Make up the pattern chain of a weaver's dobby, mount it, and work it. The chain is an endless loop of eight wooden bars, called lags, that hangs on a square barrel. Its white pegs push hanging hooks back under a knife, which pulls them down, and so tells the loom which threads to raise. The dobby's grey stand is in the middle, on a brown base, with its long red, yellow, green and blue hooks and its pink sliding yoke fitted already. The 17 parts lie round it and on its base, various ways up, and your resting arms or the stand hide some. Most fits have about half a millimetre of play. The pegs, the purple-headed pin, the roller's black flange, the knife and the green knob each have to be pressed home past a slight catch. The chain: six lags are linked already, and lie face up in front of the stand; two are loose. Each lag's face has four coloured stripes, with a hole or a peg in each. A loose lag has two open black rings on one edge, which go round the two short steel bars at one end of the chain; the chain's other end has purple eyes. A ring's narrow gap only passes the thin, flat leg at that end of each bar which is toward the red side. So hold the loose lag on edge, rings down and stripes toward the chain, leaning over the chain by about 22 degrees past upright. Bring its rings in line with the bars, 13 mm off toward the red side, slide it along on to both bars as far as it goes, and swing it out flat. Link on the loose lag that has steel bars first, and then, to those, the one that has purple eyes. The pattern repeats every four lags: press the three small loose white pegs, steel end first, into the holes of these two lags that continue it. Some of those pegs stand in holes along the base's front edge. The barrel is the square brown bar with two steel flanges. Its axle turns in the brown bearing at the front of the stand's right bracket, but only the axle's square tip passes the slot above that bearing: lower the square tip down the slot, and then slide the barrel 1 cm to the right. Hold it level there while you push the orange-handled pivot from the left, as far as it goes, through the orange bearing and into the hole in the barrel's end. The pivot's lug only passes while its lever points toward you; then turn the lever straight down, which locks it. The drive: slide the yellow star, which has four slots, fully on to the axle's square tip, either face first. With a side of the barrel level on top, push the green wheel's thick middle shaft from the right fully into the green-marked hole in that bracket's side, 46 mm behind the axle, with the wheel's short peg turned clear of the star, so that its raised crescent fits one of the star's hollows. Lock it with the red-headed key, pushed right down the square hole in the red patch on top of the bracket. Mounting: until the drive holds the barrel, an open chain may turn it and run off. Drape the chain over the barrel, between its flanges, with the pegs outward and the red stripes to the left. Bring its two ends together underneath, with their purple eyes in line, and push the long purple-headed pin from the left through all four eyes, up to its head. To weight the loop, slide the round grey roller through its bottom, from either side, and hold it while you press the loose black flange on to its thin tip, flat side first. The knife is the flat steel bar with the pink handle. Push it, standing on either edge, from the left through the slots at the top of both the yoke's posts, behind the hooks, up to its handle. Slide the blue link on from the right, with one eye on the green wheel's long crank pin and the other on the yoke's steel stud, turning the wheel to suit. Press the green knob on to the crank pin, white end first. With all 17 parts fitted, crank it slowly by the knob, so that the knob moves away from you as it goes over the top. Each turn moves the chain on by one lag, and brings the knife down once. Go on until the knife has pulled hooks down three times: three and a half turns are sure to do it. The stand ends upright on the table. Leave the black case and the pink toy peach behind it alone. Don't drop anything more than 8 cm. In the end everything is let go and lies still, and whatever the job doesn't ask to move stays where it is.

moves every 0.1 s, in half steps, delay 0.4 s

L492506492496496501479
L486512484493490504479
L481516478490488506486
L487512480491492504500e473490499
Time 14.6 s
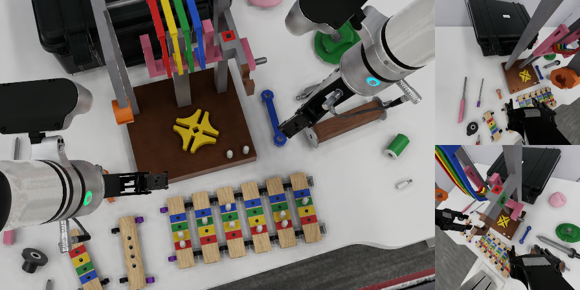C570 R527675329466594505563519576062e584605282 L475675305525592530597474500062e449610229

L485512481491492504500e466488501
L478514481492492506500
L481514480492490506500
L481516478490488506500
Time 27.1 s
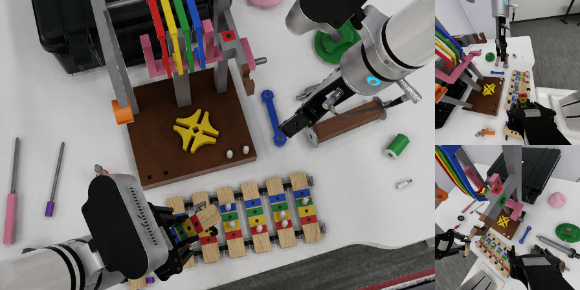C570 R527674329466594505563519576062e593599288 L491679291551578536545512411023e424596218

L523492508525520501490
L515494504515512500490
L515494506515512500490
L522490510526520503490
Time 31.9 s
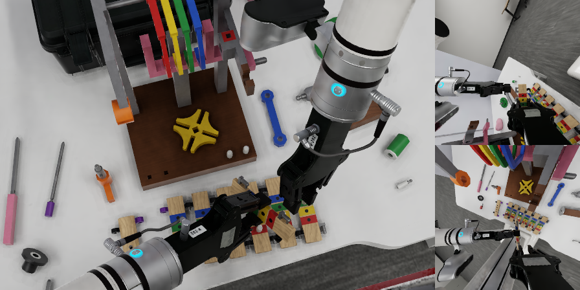C570 R524660295483587454574542552022e577590299 L514670297573544552487584448023e442608209

R496496493 L503498503502502499490
R495498495 L503498503
R497500495 L501498502
Re502492507
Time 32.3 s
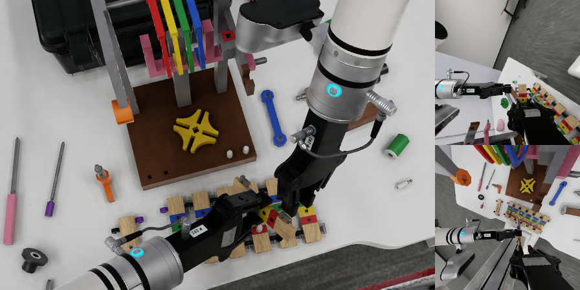C570 R523660295484586452575542551022e575589300 L514670297574543552486585449023e442608209

Re502492507
hold
hold
hold
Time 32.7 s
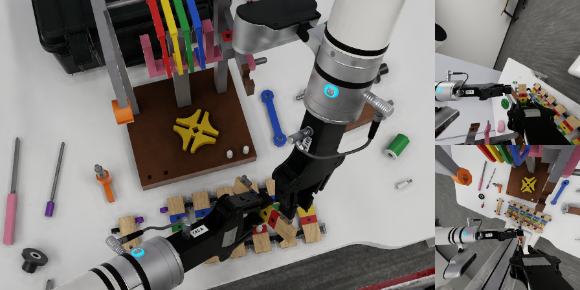C570 R523659294484586451575543551022e575589300 L515670297574543551485585450023e443608209

hold
R499504496
R498510491
R501516490
R501516490
R501512490
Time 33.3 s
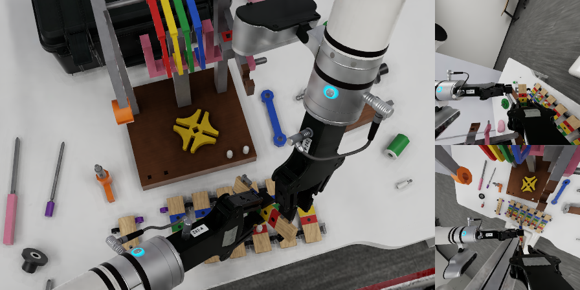C570 R522659294484586451574543551022e575588300 L515670297574542551486585450023e443608209

R501512490
R500510492
R500510492
R500508494
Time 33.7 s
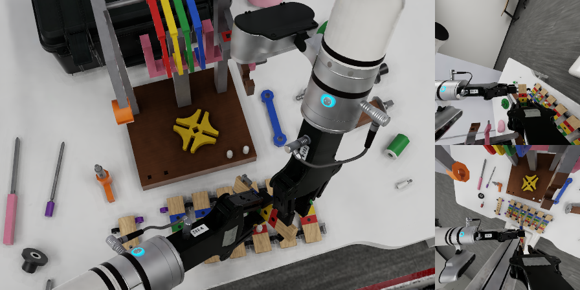C570 R522661292484586451574543551022e575589299 L515670297574542551486586450023e443608209

R500508494
R500508494
R502508494e505496504
R502508494e507496504
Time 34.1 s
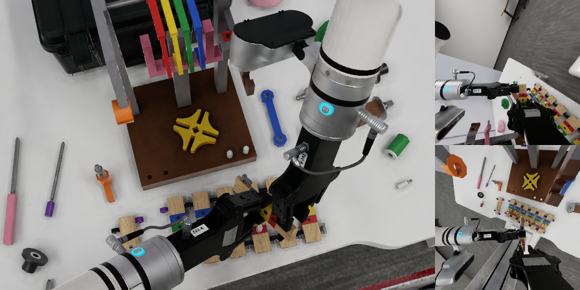C570 R522663291484586451574543551022e576590299 L515670297574542551486586450023e443608209

R501506498
R501506498
R501506496
R500508494
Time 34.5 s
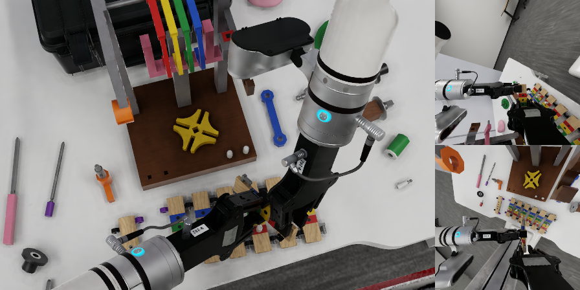C570 R522664290484586451574543551022e576591298 L515670297574542552486586450023e443608209

R500508494
R502508494
R502508494
R502508494
